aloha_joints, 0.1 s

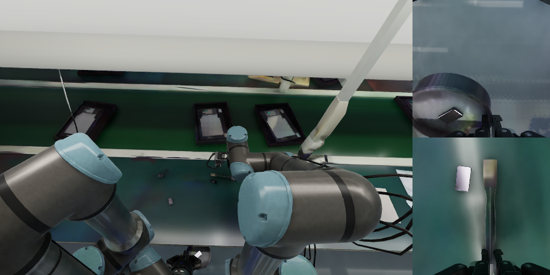R joints 94 -81 129 -136 -96 103, 413 -172 24, -2 -10 -99, 99 -16 0, 8. L joints -42 -90 159 -136 -64 -139, 92 35 -38, 56 -2 -82, -1 100 -3, 7. Camera -84 -26 935, 62 0 -78, 2 -100 2
[-0.738, -1.562, 2.769, -2.367, -1.120, -2.417, 0.07, 1.635, -1.420, 2.254, -2.381, -1.670, 1.793, 0.10]

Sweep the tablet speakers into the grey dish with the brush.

[-0.738, -1.562, 2.769, -2.367, -1.120, -2.417, 0.00, 1.661, -1.453, 2.315, -2.399, -1.685, 1.828, 0.00]
